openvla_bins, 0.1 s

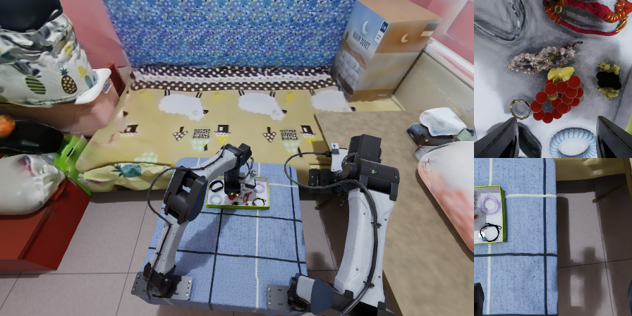R 277 79 642, 3 17 99, 100 7 -4, 98. L -23 140 930, -4 63 78, 6 78 -63, 55. Camera 869, 2 -63 -78

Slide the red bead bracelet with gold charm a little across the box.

128 128 128 128 128 128 255 126 130 131 127 135 137 140
